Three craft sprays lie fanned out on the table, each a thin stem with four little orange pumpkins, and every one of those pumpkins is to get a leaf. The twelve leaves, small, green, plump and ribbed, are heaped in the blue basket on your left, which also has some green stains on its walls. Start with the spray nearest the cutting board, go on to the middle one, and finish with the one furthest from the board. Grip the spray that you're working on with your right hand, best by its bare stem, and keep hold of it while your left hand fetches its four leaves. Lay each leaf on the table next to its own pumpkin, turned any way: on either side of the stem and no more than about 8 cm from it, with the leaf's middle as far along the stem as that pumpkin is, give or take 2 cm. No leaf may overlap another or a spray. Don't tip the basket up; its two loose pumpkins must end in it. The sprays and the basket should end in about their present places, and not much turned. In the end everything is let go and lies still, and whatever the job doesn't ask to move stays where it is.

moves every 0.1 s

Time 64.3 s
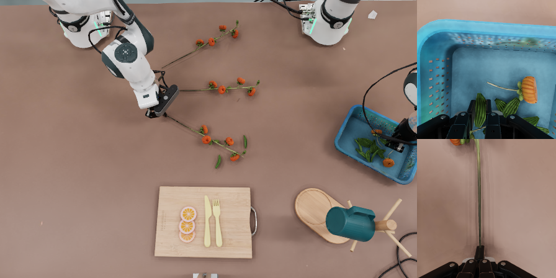C570 R450765370516598489446500416001e390611424 L663761335499600499452499412018e635612414

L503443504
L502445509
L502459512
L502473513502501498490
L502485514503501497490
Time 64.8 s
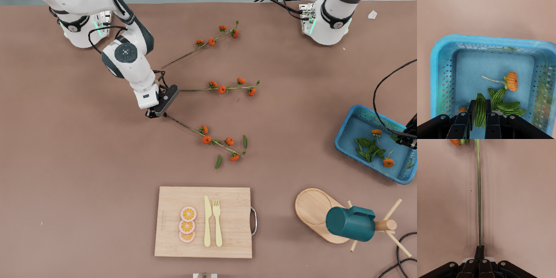C570 R450765370516598489446500416001e390611424 L663744332497600498453497412018e634606422

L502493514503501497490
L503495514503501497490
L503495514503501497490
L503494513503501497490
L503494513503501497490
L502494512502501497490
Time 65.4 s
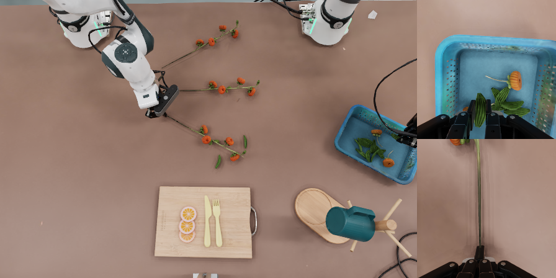C570 R450765370516598489446500416001e390611424 L664744334498600500452499412018e634605423

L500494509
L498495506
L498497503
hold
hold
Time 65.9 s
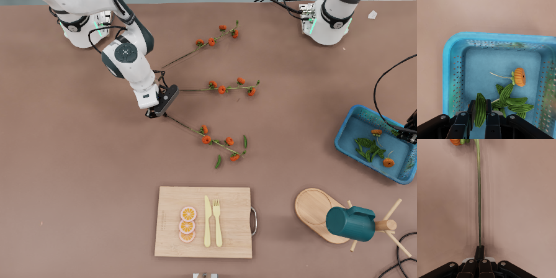C570 R450765370516598489446500416001e390611424 L663742336500600500452500413018e633604426

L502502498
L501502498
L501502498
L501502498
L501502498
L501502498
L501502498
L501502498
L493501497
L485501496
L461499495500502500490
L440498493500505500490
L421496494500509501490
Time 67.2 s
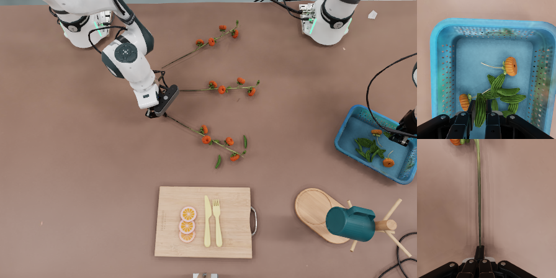C570 R450765370516598489446500416001e390611424 L653743334500600501449501414018e630604425

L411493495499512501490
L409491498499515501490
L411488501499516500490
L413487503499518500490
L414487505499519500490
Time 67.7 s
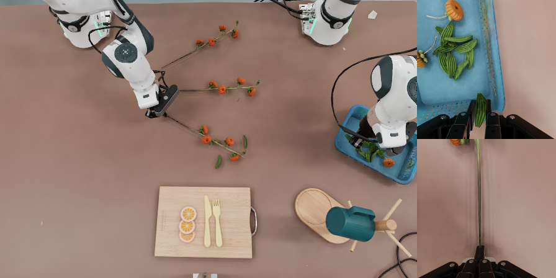C570 R450765370516598489446500416001e390611424 L622742332500600501435500424018e623603426

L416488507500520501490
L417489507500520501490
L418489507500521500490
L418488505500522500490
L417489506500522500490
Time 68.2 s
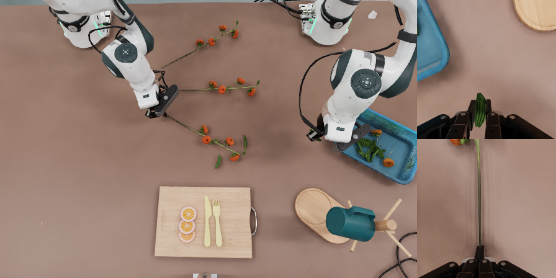C570 R450765370516598489446500416001e390611424 L585739335500600500416500446018e616603427

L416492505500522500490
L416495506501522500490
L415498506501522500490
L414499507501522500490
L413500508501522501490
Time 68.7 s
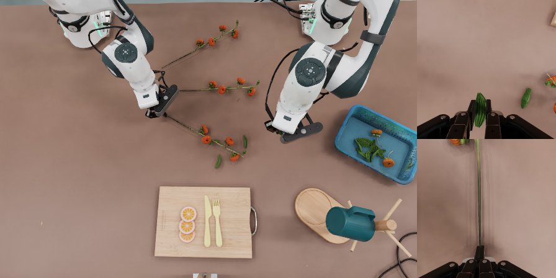C570 R450765370516598489446500416001e390611424 L554736340500600499404500471018e608605426

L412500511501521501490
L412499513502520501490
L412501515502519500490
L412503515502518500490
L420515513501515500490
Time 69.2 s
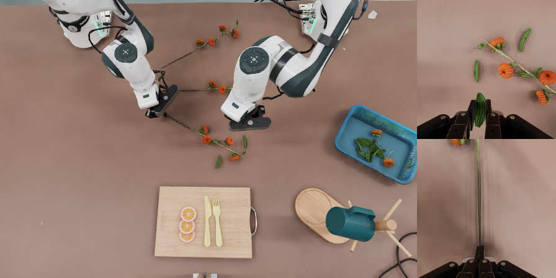C570 R450765370516598489446500416001e390611424 L522735348500600499400500495018e598611421

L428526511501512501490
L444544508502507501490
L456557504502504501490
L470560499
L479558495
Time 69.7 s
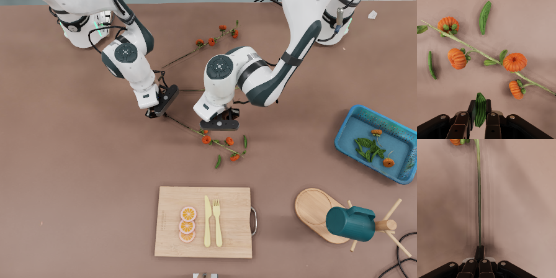C570 R450765370516598489446500416001e390611424 L506751354501600501400501504018e587622414

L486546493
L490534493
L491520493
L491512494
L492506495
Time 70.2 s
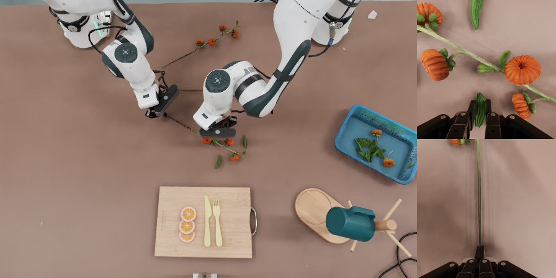C570 R450765370516598489446500416001e390611424 L505763353501600501400501504018e583629410

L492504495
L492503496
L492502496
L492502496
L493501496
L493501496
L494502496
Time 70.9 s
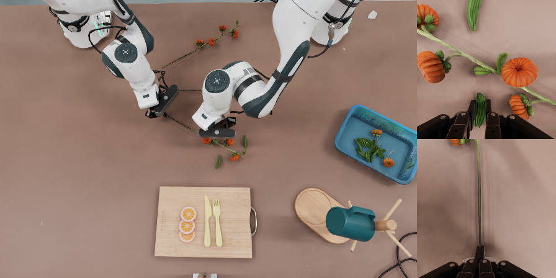C570 R450765370516598489446500416001e390611424 L503764353500600501400500504018e583630409

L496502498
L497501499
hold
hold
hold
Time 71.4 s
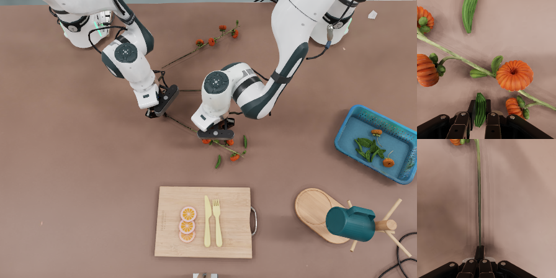C570 R450765370516598489446500416001e390611424 L502764352499600500400499504018e582631409

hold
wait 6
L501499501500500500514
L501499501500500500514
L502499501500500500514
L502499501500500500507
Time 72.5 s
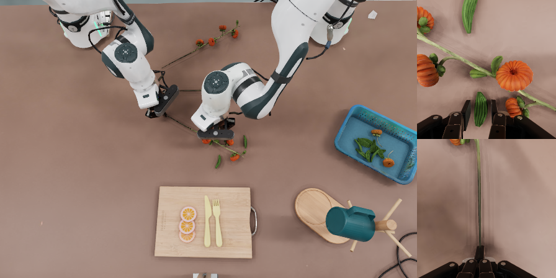C570 R450765370516598489446500416001e390611424 L502764352499600500400499504032e583630409

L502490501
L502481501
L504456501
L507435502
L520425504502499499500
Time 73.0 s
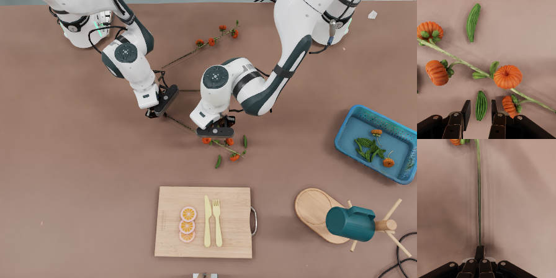C570 R450765370516598489446500416001e390611424 L502757350499600498400499504032e584628411

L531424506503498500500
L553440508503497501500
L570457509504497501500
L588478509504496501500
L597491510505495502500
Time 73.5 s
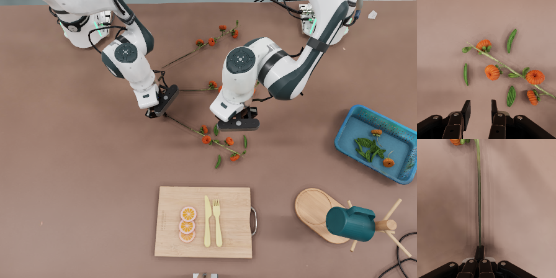C570 R450765370516598489446500416001e390611424 L522735346502600498400502498032e597612420

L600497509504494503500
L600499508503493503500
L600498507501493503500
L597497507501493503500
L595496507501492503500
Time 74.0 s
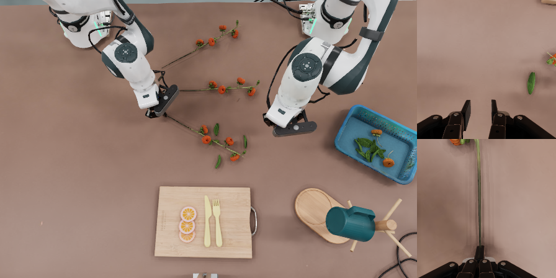C570 R450765370516598489446500416001e390611424 L557736344502600500401502489032e610604428

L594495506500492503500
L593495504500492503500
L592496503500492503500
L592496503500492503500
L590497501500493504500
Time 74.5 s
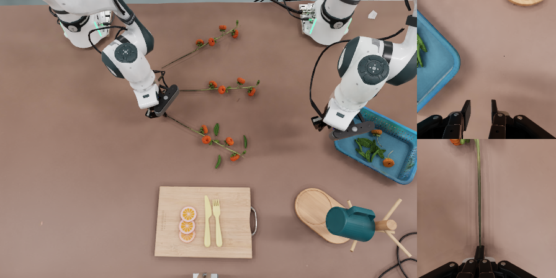C570 R450765370516598489446500416001e390611424 L595736342503600501403503477032e619599435

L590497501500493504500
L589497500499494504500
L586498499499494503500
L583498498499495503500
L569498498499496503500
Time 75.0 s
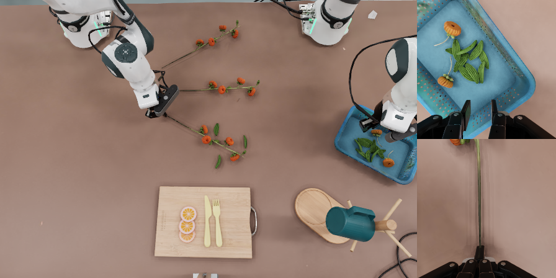C570 R450765370516598489446500416001e390611424 L633735341503600501406503467032e626599436

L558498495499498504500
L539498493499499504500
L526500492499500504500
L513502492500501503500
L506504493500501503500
